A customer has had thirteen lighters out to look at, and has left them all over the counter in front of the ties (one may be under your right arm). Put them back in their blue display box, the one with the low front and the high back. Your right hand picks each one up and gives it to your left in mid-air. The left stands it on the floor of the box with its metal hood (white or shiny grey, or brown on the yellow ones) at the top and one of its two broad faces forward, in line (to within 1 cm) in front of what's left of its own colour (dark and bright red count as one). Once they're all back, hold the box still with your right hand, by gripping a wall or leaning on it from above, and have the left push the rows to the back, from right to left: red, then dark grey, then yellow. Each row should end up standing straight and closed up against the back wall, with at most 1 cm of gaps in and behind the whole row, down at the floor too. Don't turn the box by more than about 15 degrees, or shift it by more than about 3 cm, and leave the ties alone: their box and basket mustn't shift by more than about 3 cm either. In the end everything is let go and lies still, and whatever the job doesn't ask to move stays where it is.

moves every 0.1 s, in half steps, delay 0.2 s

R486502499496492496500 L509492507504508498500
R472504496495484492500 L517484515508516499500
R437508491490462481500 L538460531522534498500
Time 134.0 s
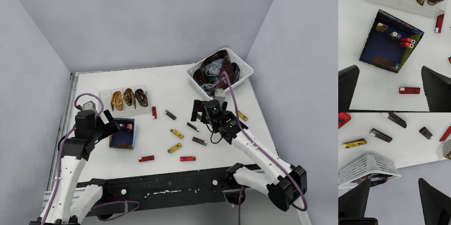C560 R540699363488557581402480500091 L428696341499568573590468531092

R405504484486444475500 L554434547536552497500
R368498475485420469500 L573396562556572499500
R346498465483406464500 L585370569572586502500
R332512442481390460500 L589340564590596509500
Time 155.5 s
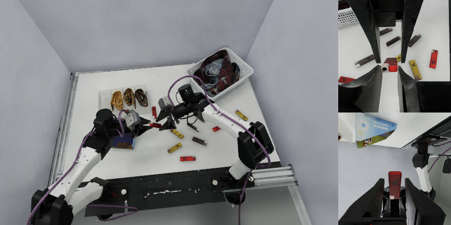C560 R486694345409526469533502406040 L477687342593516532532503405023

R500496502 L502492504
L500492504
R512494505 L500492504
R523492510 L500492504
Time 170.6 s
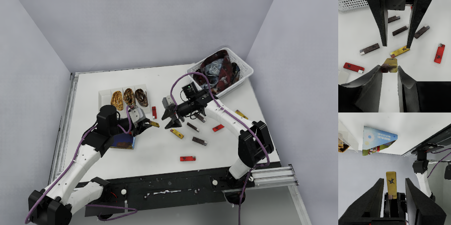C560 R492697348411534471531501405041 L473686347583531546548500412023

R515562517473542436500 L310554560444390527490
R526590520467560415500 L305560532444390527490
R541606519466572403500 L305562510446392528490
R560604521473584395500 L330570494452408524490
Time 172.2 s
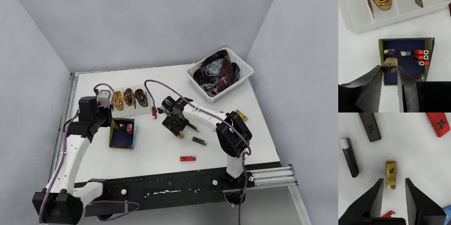C560 R510732352482598510436495424041 L426699356508570571600497492023

R503506506506502495500 L496506502
R503506506506502495500
R505506506506502495500
R504506504504502496500
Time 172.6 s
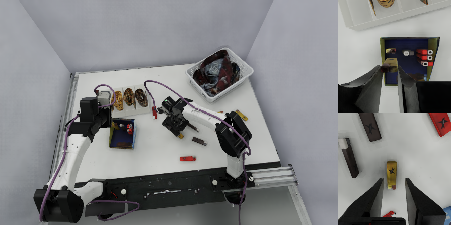C560 R510732353482598511435496424041 L425701357507571570600498493023

R504506502
R504504502
hold
hold
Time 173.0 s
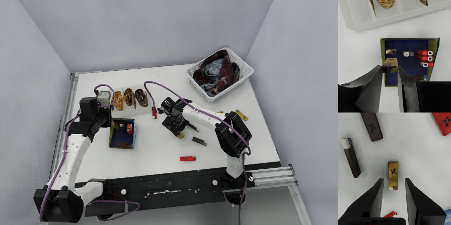C560 R510733353484598513435499424041 L425701357507571570600498493023

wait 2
R500506500 L500514502
R500512500 L500530504
R498526500 L499558508
R498536502 L499576512
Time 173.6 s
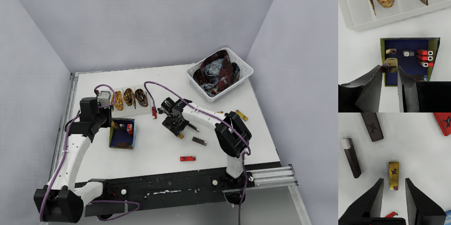C560 R510734353484598513435499424041 L425703356506571570600498493023

R498542502 L501586516502500500490
R496542504 L500586518
R494534505 L500560522506500500490
R491524507 L500538524510500501490
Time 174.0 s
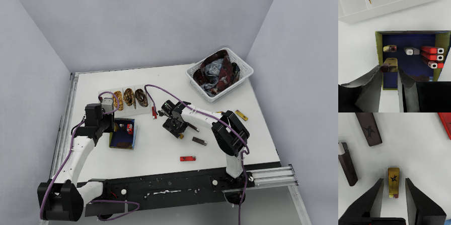C560 R511740352485598512435499424041 L425718355506575566600498493023

R491512507 L502512526512500501490
R494504505 L502504522510500501490
R494502505 L503500516508500501490
R494502505 L503500510
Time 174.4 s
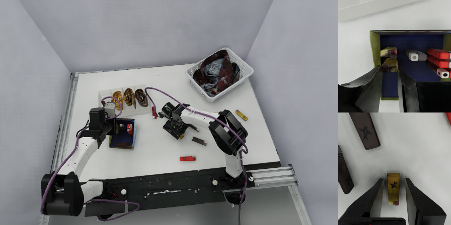C560 R511743353485598512435499424041 L424724356506573568600498494023

R494502505 L503502506
R494502505 L504500504
R494502505 L503500506
R494502505 L504500504
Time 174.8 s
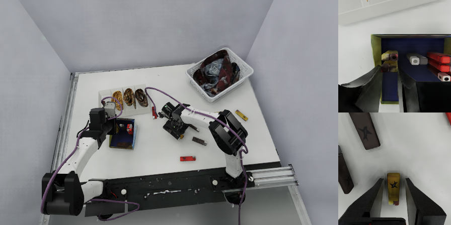C560 R511743353485598512434499424041 L424724357505572569600498494022

R494502505 L504500504
R494502505 L504502502
R494502505
R494502505
